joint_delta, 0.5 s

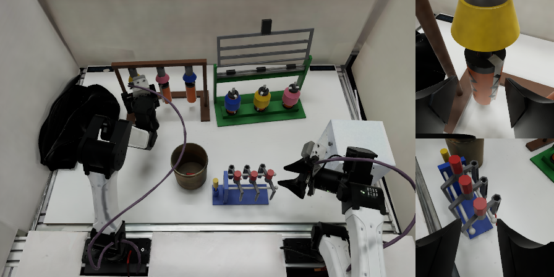R joints -12 36 34 -46 -68 -48, 169 -190 190, 44 85 -28, 89 -45 2, 46. L joints -12 121 57 60 -34 -2, 535 286 105, 93 38 -6, 38 -93 -1, 67. Camera -178 14 954, 52 1 -85, 0 -100 -2

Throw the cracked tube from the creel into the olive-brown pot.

R500500500500500500499 L506513529496511503501
